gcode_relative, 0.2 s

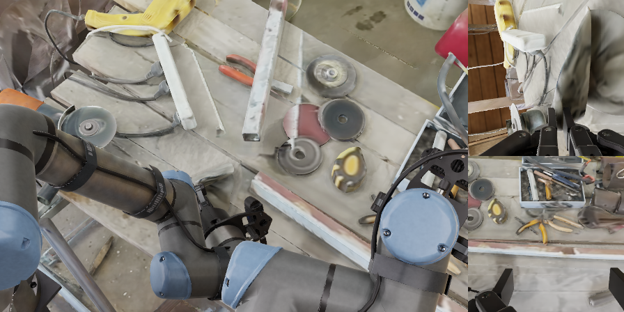R 374 -340 424, 49 0 -87, 2 -100 1, 88. L 360 85 95, 45 78 -43, -21 -37 -90, 9. Camera -132 -366 1338, 42 30 -86, 58 -82 0

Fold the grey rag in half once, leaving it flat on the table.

T2 G91 G1 X-4.1 Y-6.5 Z-7.8 A0.2 B-0.1 C0.2 S0.5
